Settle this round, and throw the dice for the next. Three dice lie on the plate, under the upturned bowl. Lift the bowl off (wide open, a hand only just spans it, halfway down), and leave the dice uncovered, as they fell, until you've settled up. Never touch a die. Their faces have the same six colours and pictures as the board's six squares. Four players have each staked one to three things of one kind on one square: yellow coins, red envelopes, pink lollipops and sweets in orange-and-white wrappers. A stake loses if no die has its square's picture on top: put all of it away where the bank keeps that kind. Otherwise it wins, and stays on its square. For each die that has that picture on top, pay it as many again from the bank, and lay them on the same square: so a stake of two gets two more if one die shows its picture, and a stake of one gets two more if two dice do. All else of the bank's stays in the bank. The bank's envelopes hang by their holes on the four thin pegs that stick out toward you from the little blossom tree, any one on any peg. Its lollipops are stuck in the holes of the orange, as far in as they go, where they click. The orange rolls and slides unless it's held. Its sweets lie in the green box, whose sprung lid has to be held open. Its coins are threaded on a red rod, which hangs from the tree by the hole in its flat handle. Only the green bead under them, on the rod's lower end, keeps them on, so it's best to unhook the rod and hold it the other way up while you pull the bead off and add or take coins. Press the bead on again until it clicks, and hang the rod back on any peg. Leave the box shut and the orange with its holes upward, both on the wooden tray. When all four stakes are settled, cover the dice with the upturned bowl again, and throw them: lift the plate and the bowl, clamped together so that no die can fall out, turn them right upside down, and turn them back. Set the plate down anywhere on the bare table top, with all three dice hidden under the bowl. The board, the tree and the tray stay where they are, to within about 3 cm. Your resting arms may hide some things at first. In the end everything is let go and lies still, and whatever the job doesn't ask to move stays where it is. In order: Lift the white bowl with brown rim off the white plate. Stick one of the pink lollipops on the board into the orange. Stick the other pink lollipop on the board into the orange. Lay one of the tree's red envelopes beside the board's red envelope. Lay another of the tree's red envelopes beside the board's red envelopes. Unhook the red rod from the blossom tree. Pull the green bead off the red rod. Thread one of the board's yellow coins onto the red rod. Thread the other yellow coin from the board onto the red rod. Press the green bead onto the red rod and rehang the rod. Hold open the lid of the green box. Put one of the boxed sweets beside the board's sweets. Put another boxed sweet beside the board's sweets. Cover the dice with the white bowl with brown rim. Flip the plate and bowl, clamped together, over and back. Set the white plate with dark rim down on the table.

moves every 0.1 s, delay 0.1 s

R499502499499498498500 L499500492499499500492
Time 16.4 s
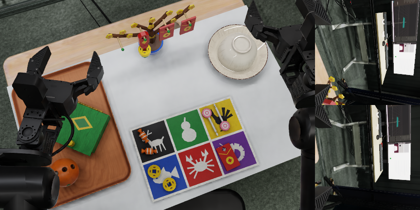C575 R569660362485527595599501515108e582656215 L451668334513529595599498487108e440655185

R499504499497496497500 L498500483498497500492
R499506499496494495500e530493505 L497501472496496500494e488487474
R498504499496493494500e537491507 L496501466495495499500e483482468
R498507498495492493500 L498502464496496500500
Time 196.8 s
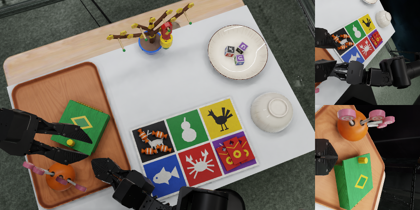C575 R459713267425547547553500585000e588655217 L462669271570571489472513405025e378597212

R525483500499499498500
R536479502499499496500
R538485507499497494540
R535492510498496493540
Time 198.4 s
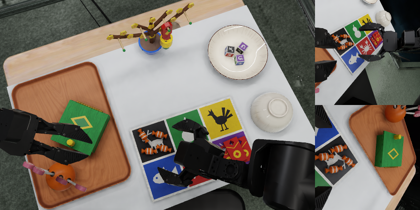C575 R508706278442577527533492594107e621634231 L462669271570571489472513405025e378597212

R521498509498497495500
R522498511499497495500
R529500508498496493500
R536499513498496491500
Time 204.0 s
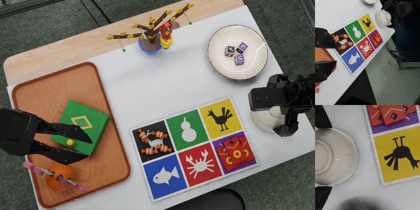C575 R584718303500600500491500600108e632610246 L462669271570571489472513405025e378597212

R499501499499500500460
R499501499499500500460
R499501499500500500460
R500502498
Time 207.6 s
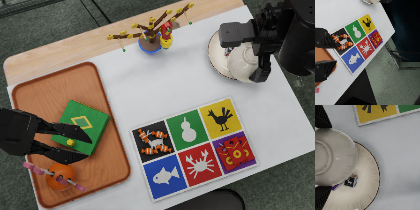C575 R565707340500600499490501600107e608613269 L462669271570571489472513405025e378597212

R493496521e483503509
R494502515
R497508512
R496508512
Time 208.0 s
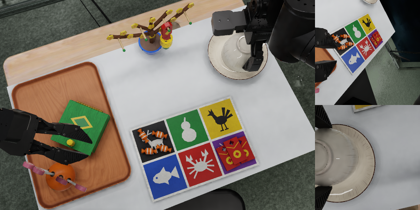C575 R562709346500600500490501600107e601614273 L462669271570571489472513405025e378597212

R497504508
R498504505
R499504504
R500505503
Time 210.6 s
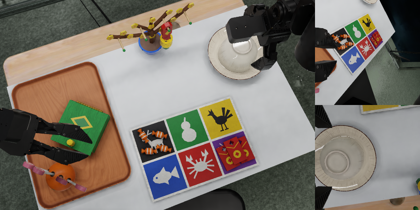C575 R566698344490598517477481595108e619610262 L462669271570571489472513405025e378597212

R515499485513489506460
R516502484512489505460
R515502484512490505460
R515501485513490505460
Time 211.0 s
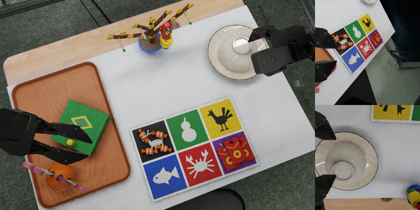C575 R571698339477591533465460585061e631606249 L462669271570571489472513405025e378597212

R516502484513490505461
R515506485512490505474
R514510486511490505487
R513514489511490504500
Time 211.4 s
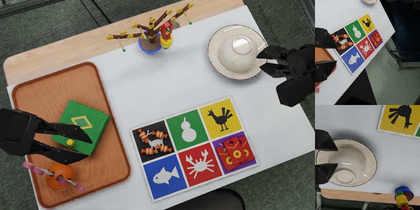C575 R575699334462580546458441569023e637603240 L462669271570571489472513405025e378597212

R511515491510492503500
R508512494507495502500
R506509495505495502500
R504507497505495502500
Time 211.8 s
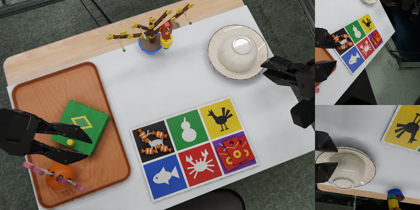C575 R578703332453572551455431556022e637604238 L462669271570571489472513405025e378597212

R504508498505496502500
R503507497505496502500
R503506497503497501500
R503506498503497501500
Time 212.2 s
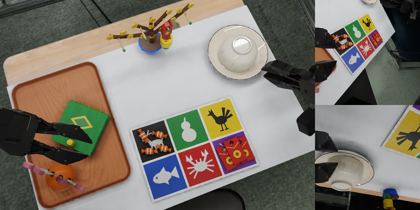C575 R579706331448567553454426550022e636606238 L462669271570571489472513405025e378597212

R501505499504497502500
R502504498502498501500
R501502499
hold
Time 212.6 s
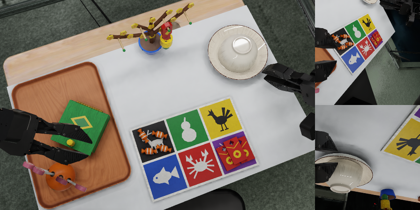C575 R580707330445565553454424546022e636607239 L462669271570571489472513405025e378597212

hold
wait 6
R498502503
R497505505
R494509506
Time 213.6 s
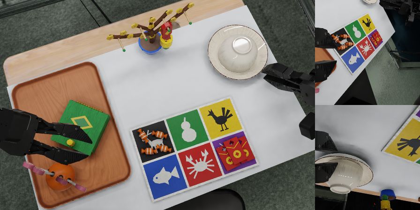C575 R579708331445565553454424546022e635609240 L462669271570571489472513405025e378597212

R494511507
R494510506
R498505503
R498504502
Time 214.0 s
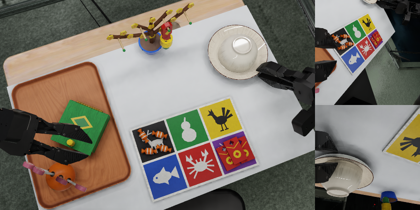C575 R577712333445564553454424545022e632612242 L462669271570571489472513405025e378597212

R498505503
R496506504
R496506504
R497504502
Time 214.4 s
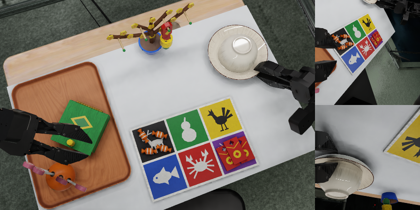C575 R576714335445564553454424546022e631613244 L462669271570571489472513405025e378597212

R498503501
R499504502
R499503501
hold
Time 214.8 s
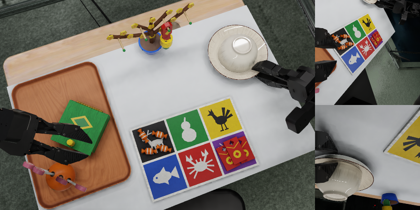C575 R575715336445564553454424545022e630614244 L462669271570571489472513405025e378597212

R500500500500500500478
R500500500500500500478
R500500500500500500486
R500500500500500500490
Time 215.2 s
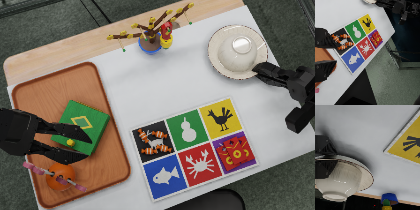C575 R575715336445564553454424545010e630614244 L462669271570571489472513405025e378597212

R500500500500500500490
R500500500500500500490
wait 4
R500497500 L505501502502500499540
R500493500 L509502505505500498540
R500484500502500501490 L518503509510501497540
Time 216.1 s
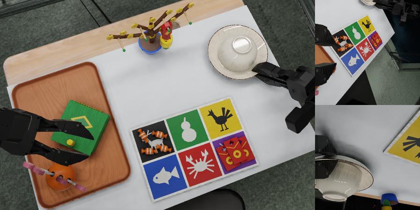C575 R575715335445565553454424546010e630614244 L463669273571570491473516405044e378597212

R499477502503501503490 L525504512514500496540
R498473502503501503490 L529504512516501495540
R496471502503501504490 L530505512516501494532
R494473496503500503490 L530506511516501495518
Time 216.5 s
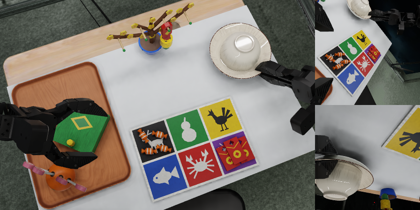C575 R575707334444563554455422544010e634609240 L475670281575565510475542413101e378594220

R492475492502500502490 L530507511515501495507
R489477487 L531506511515501495500
R488478485 L529508511516501495500e508497530
R488478484 L529507510516500495500e510502529
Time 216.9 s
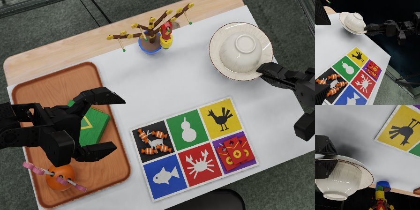C575 R573700329444562555455422543010e638604236 L486672287579556524478562425108e380590231

R488479483 L530507512515500495500
R488479483 L531506511516501495500
R488479483 L530507512516501495500
R488480482 L530507512516500495500
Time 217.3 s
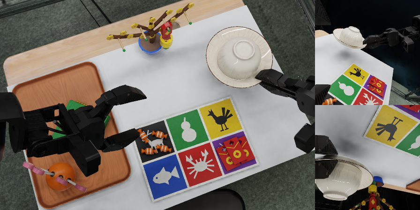C575 R569693320444562555455421542010e641597230 L500674295583540538485583446108e386592246

R488480482 L530507514516500495500e520520526
R488481482 L530507512516500495500e521524524
R488481483 L530507514517500495500
R491486487 L530507512516500495500
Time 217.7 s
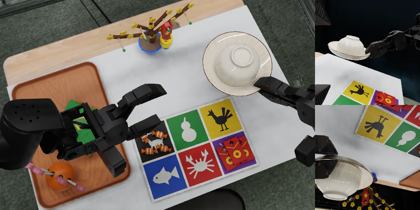C575 R565686313444561555455421542010e643592225 L512675302585523547491595469108e395599258

R493490492 L526506512513500496500
R496493497 L519506507509500497500
R497495499 L514504508508500497500
R498496501 L513504507508500498500
